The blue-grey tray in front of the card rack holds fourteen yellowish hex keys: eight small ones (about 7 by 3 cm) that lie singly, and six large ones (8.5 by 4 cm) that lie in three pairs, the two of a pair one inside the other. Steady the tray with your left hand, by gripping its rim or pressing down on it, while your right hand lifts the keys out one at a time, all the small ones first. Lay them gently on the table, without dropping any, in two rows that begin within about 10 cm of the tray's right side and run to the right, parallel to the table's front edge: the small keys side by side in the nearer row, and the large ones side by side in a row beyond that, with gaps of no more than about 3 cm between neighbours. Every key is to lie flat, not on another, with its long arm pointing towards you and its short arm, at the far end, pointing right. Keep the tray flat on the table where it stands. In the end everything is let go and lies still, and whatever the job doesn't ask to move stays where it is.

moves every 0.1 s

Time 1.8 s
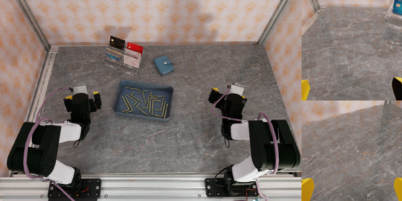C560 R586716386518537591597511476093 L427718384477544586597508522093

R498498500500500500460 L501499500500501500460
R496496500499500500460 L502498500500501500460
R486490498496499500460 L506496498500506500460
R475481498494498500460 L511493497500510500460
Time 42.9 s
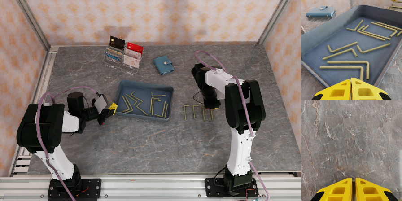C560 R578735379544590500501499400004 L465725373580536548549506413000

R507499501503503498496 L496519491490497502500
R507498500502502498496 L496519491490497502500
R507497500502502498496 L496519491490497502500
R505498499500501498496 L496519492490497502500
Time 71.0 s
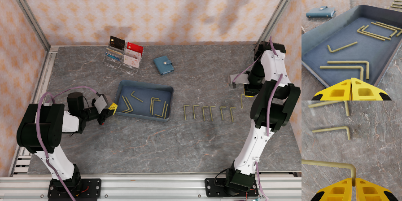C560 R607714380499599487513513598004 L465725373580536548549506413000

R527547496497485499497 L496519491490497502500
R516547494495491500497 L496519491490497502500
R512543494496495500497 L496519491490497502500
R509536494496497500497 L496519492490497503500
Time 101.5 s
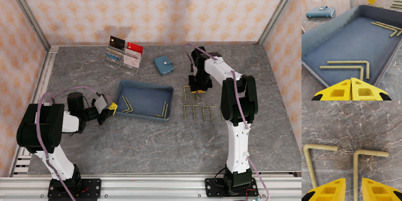C560 R556734397498600506600502503019 L465725373580536548549507413000

R482422470497509498507 L496519491490497502500
R470429466501511500500 L496519492490497503500
R459446456502513500500 L496519492490497503500
R454458453503515501500 L496519492490497502500
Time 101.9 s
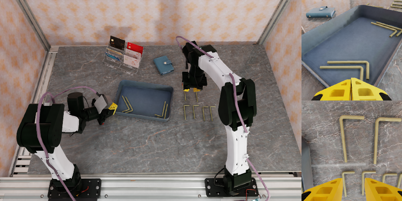C560 R547720390498600502600502497025 L465725373580536548549507413000

R454474446502515501500 L496519491490497502500
R454484444501515501500 L496519491490497502500
R460489452502513501500 L496519492490497503500
R462489463505512502500 L496519492490497503500
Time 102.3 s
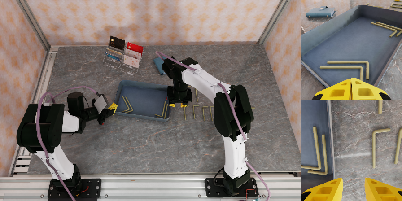C560 R531721371501600496599498490025 L465725373580536548549507413000

R472488476506509503500 L496519491490497502500
R480486484506507504500 L496519491490497502500
R488483493507505504500 L496519491490497502500
R492482497507504504500 L496519492490497503500
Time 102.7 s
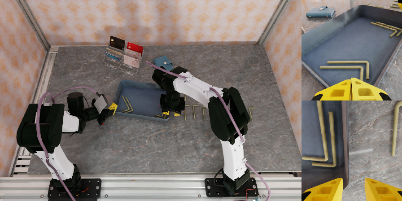C560 R524726363503600494599496485025 L465725373580536548549507413000

R494481500507503504500 L496519492490497503500
R495481501507502504500 L496519492490497502500
R497482502507501504500 L496519491490497502500
R499483501506500503500 L496519491490497502500
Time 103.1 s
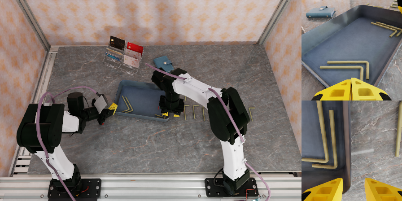C560 R524727363503600494599496484025 L465725373580536548549507413000

R499481501506500503500 L496519491490497502500
R498479502506500504500 L496519492490497503500
R498478502506500504500 L496519492490497503500
R498478501506500504500 L496519492490497502500
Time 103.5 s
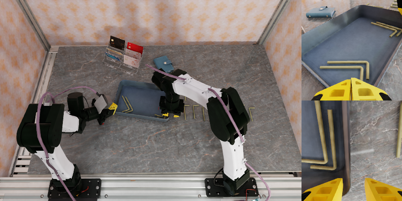C560 R524728363503600494599496484025 L465725373580536548549507413000

R498477502506500503500 L496519491490497502500
R498477502506500503500 L496519491490497502500
R498476502506500503500 L496519492490497503500
R498477502506500503500 L496519492490497503500
R498476502506500504500 L496519491490497503500
R498477502506500504500 L496519491490497502500
R498476502506500504500 L496519491490497502500
R498477502506500503500 L496519491490497502500
R498477502506500503500 L496519491490497502500
R498477502506500503500 L496519491490497502500
R498477502506500503500 L496519492490497503500
R498477502506500503500 L496519492490497503500
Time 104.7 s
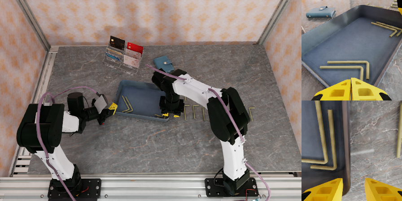C560 R524728363503600495599497484025 L465725373580536548549507413000

R498478501506500503500 L496519492490497502500
R498480501505500503500 L496519491490497502500
R498481501505500503500 L496519491490497502500
R498482501505500503500 L496519492490497503500
R498482501505500503500 L496519492490497503500
R499482501505500503500 L496519492490497502500
R498482501505500503500 L496519491490497502500
R498482501505500503500 L496519491490497502500
R498482501505500503500 L496519492490497503500
R499489501505500503500 L496519492490497503500
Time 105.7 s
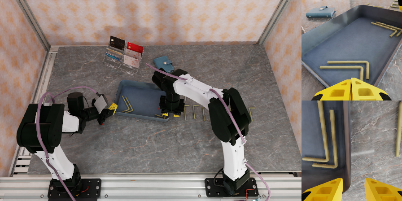C560 R524727363502600496599497484025 L465725373580536548549507413000

R500496501504500503500 L496519492490497502500
R499504504506501504500 L496519491490497502500
R496509509507501505500 L496519491490497502500
R496511509507501504500 L496519492490497502500
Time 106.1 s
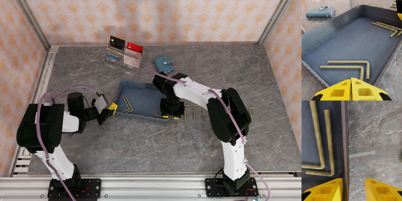C560 R524731362501600497599498484025 L465725373580536548549507413000

R498511507505501503500 L496519492490497503500
R499510505504501502500 L496519492490497503500
R500510504 L496519492490497503500
R501510502 L496519491490497502500
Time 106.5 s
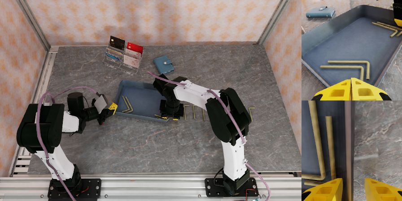C560 R523735363499600500599501484025 L465725373580536548549507413000

R501511501500501500500 L496519491490497502500
R501511499499500498500 L496519491490497502500
R502511496497500497500 L496519491490497502500
R502508496498500497500 L496519492490497502500
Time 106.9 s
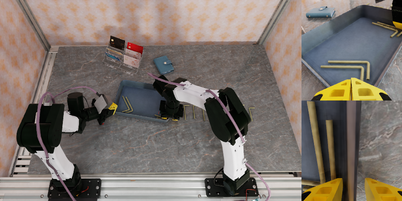C560 R523737363498600501599502484025 L465725373580536548549507413000

R502508496498500497500 L496519492490497503500
R502508496498500498500 L496519492490497503500
R502508496498500497500 L496519492490497502500
R502508496498500497500 L496519491490497502500
R502508496498500497500 L496519491490497502500
R502508496498500498500 L496519492490497503500
R502508496498500497500 L496519492490497503500
R501504496498500497500 L496519492490497503500
R500499497498500498500 L496519491490497502500
R496499497498500497509 L496519491490497502500
R492498498498500497509 L496519491490497502500
R490498499498500498514 L496519492490497502500
R490498499499501498510 L496519492490497502500
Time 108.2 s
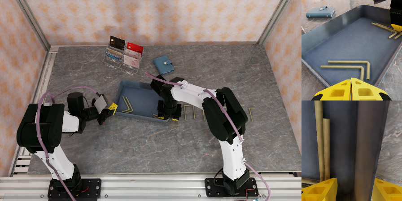C560 R521737363499600500599501485040 L465725373580536548549507413000

R491497499499501498515 L496519492490497503500
R490497499499502498510 L496519492490497503500
R491496499499501499510 L496519492490497503500
R494496499499502499506 L496519491490497502500
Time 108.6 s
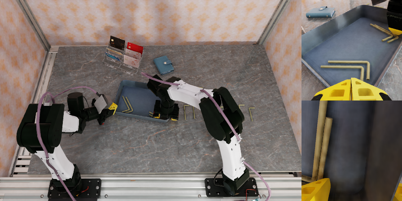C560 R518737364499600500599501485056 L465725373580536548549507413000

R497495499 L496519491490497502500
R498495499 L496519491490497502500
R500494499 L496519492490497502500
R503492498 L496519492490497502500
R505485498 L496519492490497503500
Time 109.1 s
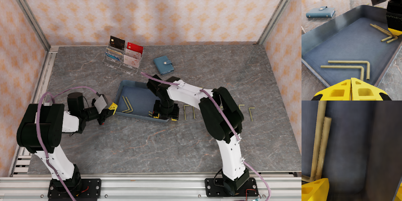C560 R518737364500600499599500485058 L465725373580536548549507413000

R508477498 L496519492490497503500
R508464498 L496519492490497503500
R508451498 L496519491490497502500
R504439501 L496519491490497502500
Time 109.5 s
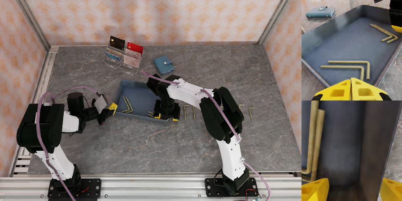C560 R519733362502600496599498485058 L465725373580536548549507413000

R503432502 L496519491490497502500
R504437500502500501500 L496519491490497502500
R507446497502499500500 L496519492490497503500
R507458496504489502500 L496519492490497503500
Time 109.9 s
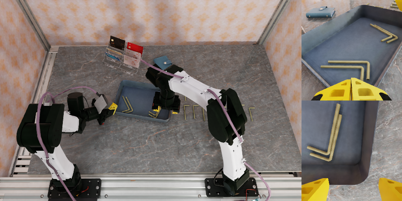C560 R518721364500600498599500485058 L465725373580536548549507413000

R505464498508480505500 L496519492490497503500
R501469503515467509500 L496519491490497502500
R498474507520459511500 L496519491490497502500
R493479513526453511500 L496519491490497502500
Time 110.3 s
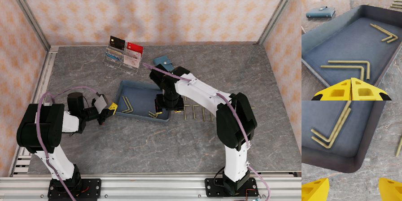C560 R520717362495600505599504515058 L465725373580536548549507413000

R487481520530449511500 L496519491490497502500
R486481522529457510500 L496519492490497502500
R485478522526465508500 L496519492490497503500
R486476521521476507500 L496519492490497503500
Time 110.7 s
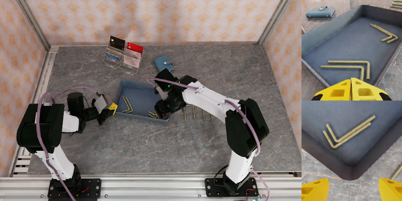C560 R518718363484597517585504553058 L465725373580536548549507413000

R489476518518483506500 L496519492490497503500
R493478513514490506500 L496519491490497502500
R495478510511495505500 L496519491490497502500
R496478509509497505500 L496519491490497502500
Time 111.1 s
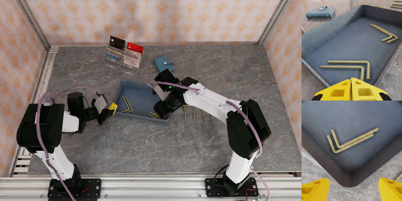C560 R517718365481596521579502562058 L465725373580536548549507413000

R496477510509499505500 L496519491490497502500
R496477509508499505500 L496519491490497502500
R496478509508500505500 L496519492490497503500
R496478509508500505500 L496519492490497503500
R497478509508500505500 L496519492490497503500
R497478509508500505500 L496519491490497502500
R497478509508500505500 L496519491490497502500
R497478509508500505500 L496519491490497502500
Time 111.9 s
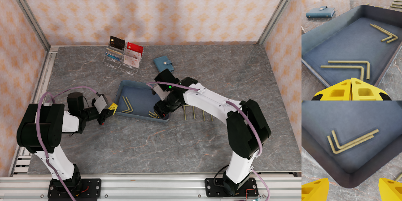C560 R517717365480596522578502563058 L465725373580536548549507413000

R497478508508500505500 L496519492490497502500
R497480507507500504500 L496519492490497503500
R498488505505500503500 L496519492490497503500
R499495504 L496519492490497502500
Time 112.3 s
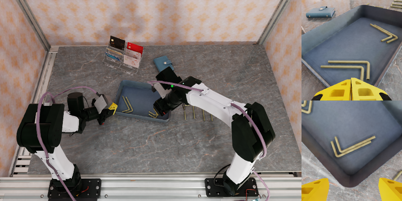C560 R516713366477594526577501563058 L465725373580536548549507413000

R499496503 L496519491490497502500
R500497503 L496519491490497502500
R500497503 L496519492490497503500
R500497503 L496519492490497503500
R500497502 L496519492490497502500
R500497502 L496519491490497502500
R500497502 L496519491490497502500
R500497502 L496519492490497503500
R500497502 L496519492490497503500
R500497502 L496519492490497502500
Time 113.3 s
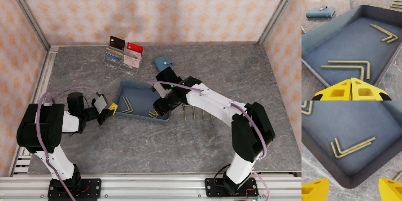C560 R516713366477593527577501563058 L465725373580536548549507413000

R495496502499498497460 L496519491490497502500
R490497502496495494460 L496519491490497502500
R487508497489488484471 L496519492490497503500
R488526491480482474491 L496519492490497503500
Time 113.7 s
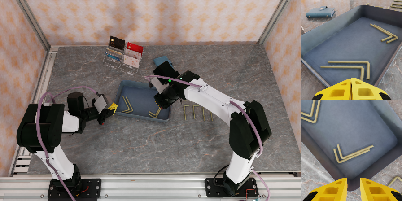C560 R512709370477594526574499567013 L465725373580536548549507413000

R485546487475479468500 L496519492490497502500
R485553486472479467500 L496519491490497502500
R488546491477483473500 L496519491490497502500
R491538494483487479500 L496519492490497503500
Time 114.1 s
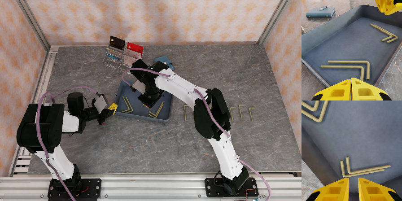C560 R500721373495600506560498580011 L465725373580536548549507413000

R499531492487492484500 L496519492490497503500
R501527492490495487500 L496519492490497503500
R504525491492497490500 L496519491490497502500
R506525490494498491500 L496519491490497502500
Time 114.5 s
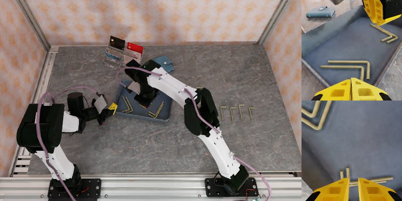C560 R498725375499600503556498583011 L465725373580536548549507413000

R507525489494498491500 L496519491490497502500
R507526489494498492500 L496519492490497502500
R508528488493499492500 L496519492490497502500
R509530487492500493500 L496519492490497503500
R507528488492500493500 L496519492490497503500
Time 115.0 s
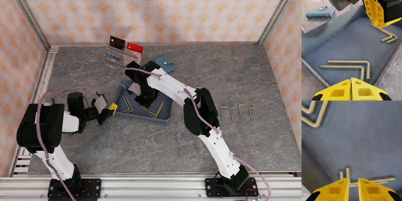C560 R499727374501600501556498583011 L465725373580536548549507413000

R506525490493500494500 L496519492490497503500
R505522491494500494500 L496519491490497502500
R505522491494500494500 L496519491490497502500
R505522491494500494500 L496519491490497502500
R505522491494500494500 L496519492490497502500
R505522491494500494500 L496519492490497502500
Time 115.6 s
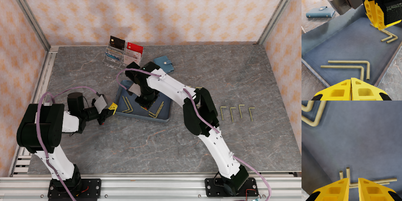C560 R499728374502600500556499583011 L465725373580536548549507413000

R505520491494500495500 L496519492490497503500
R504513492495500496500 L496519492490497503500
R503504494497499497500 L496519492490497503500
R502500495 L496519491490497502500
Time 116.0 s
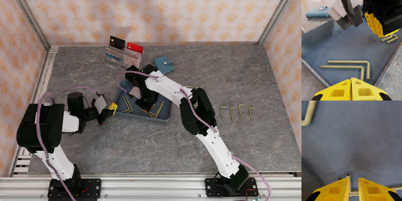C560 R499733373504600498556500583011 L465725373580536548549507413000

R502500495 L496519491490497502500
R502499495 L496519491490497502500
R502499494 L496519491490497502500
R502499494 L496519492490497503500
R502499494 L496519492490497503500
R502499494 L496519492490497503500
R502499494 L496519491490497502500
R502499494 L496519491490497502500
R502499495 L496519491490497502500
R502499495 L496519491490497502500
R502499497 L496519492490497502500
R501499498 L496519492490497503500
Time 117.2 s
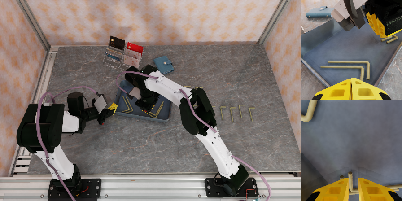C560 R500733372505600496556500583011 L465725373580536548549507413000

L496519492490497503500
L496519492490497503500
L496519491490497502500
L496519491490497502500
L496519491490497502500
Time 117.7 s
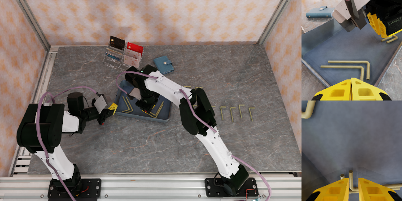C560 R500733371506600496556500583011 L465725373580536548549507413000

L496519491490497502500
L496519492490497503500
L496519492490497503500
L496519492490497503500
L496519491490497502500
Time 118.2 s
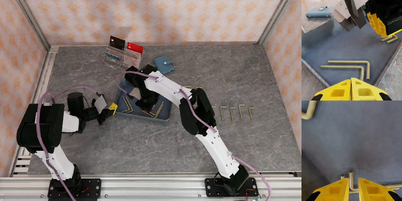C560 R500733371506600496555500583011 L465725373580536548549507413000

R501501502500500500518 L496519491490497502500
R503503503499500500518 L496519491490497502500
R505506503499500499509 L496519492490497502500
R506509502498500499500 L496519492490497502500
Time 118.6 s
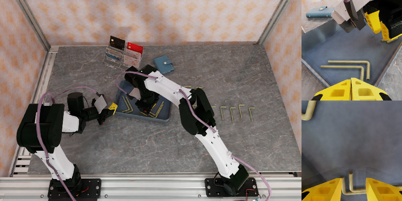C560 R500733372506600495555500583028 L465725373580536548549507413000

R507511502498500498500 L496519492490497503500
R506513501497500498500 L496519492490497503500
R506514500497500498500 L496519492490497503500
R506513500497500498500 L496519491490497502500
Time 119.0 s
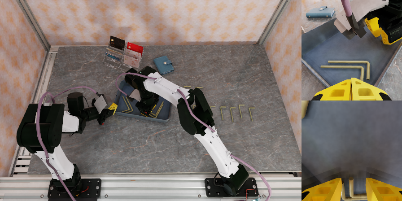C560 R500736371508599494554501584028 L465725373580536548549507413000

R506513500498501498500 L496519491490497502500
R506515499497501497500 L496519491490497502500
R506515499498501497500 L496519492490497502500
R506515499498501497500 L496519492490497503500
R507515499498502498500 L496519492490497503500
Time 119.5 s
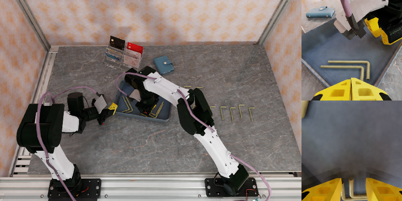C560 R500736371508599493554501584028 L465725373580536548549507413000

R507515500497502498500 L496519492490497503500
R507515500497502498500 L496519491490497502500
R506515499498501498500 L496519491490497502500
R506515499498501497500 L496519491490497502500
R506515499498501497500 L496519491490497502500
R507515500498502498500 L496519492490497502500
R507515500498502498500 L496519492490497503500
R507515500498502498500 L496519492490497503500
R506515499498502498500 L496519492490497503500
R506515499498501498500 L496519491490497502500
R507515499497501498500 L496519491490497502500
R507515500498502498500 L496519491490497502500
R507515500498502498500 L496519492490497502500
R506515499498501498500 L496519492490497503500
R507515499498501498500 L496519492490497503500
R507515499498501498500 L496519492490497503500
R507515500498502498500 L496519491490497502500
R507515500498502498500 L496519491490497502500
R507515499498502498500 L496519491490497502500
R502499499499500499500 L496519491490497502500
R498484499500499500500 L496519492490497502500
R499478498500498500490 L496519492490497503500
R500474496500497500490 L496519492490497503500
R500485494500496500495 L496519492490497503500
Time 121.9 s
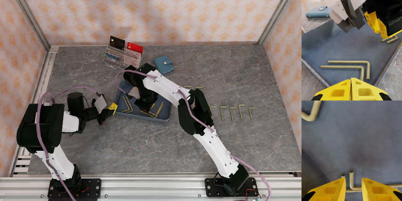C560 R499732372508600494554501584018 L465725373580536548549507413000

R499493495500495500500 L496519491490497502500
R498500497501496501500 L496519491490497502500
R499506498501497501500 L496519491490497502500
R501509499 L496519492490497502500
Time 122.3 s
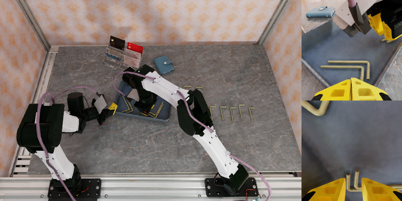C560 R499733369510599492550502586018 L465725373580536548549507413000

R500509500 L496519492490497503500
R498505503502500503500 L496519492490497503500
R498503503503500503500 L496519492490497503500
R497503504503500503500 L496519491490497502500
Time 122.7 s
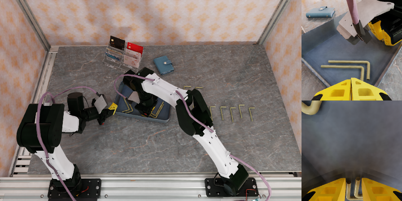C560 R500737369510599492550502587018 L465725373580536548549507413000

R498506504503500503500 L496519491490497502500
R500507504502501502500 L496519491490497502500
R503511504501502501500 L496519492490497502500
R502511504 L496519492490497502500
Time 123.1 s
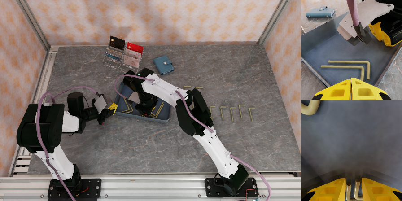C560 R500737369510599492550501587018 L465725373580536548549507413000

R502510504 L496519492490497503500
R502510504 L496519492490497503500
R502510504 L496519492490497503500
R502510504 L496519491490497502500
R502510504 L496519491490497502500
R502510504 L496519491490497502500
R502510504 L496519492490497502500
R500497501500501500500 L496519492490497503500
R499484499500500500500 L496519492490497503500
R499477498500501500500 L496519492490497503500
R501473495499502499500 L496519491490497502500
R502483496499504499500 L496519491490497502500
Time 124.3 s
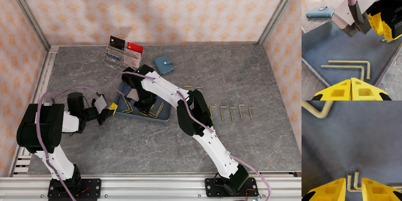C560 R498731370509599494550501587018 L465725373580536548549507413000

R502493499500506500500 L496519491490497502500
R502505500500506500500 L496519491490497502500
R502512501500505500500 L496519491490497502500
R502515500499504500500 L496519492490497503500
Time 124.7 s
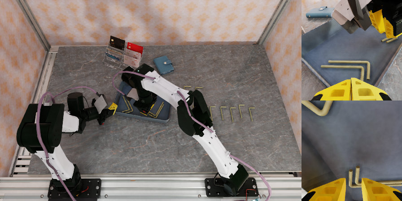C560 R499731369509599493552501585018 L465725373580536548549507413000

R502516501 L496519492490497503500
R500515502 L496519492490497503500
R500515502 L496519491490497502500
R499514503 L496519491490497502500
